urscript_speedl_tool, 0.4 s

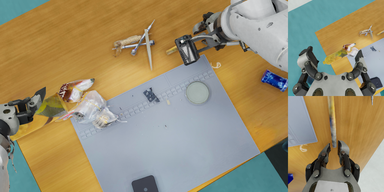R 159 898 386, -28 94 21, -40 -32 86, 23. L -268 701 184, -4 61 79, 100 3 2, 121. Camera 916, 0 97 24, 100 0 0

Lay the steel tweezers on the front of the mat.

speedl(in_tool([0.000, 0.003, -0.006, 0.00, 0.00, 0.00]), a=5) # right
rq_move(205) # right
speedl(in_tool([0.000, 0.000, 0.000, 0.00, 0.00, 0.00]), a=5) # left
rq_move(0) # left
